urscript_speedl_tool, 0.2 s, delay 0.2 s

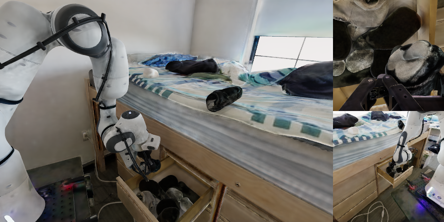R -53 596 649, 21 95 21, -53 -7 84, 53. Camera 176, 2 40 92, 100 -6 0

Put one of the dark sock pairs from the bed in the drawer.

speedl(in_tool([-0.041, -0.012, 0.167, -0.38, -0.09, -0.02]), a=5)
rq_move(218)
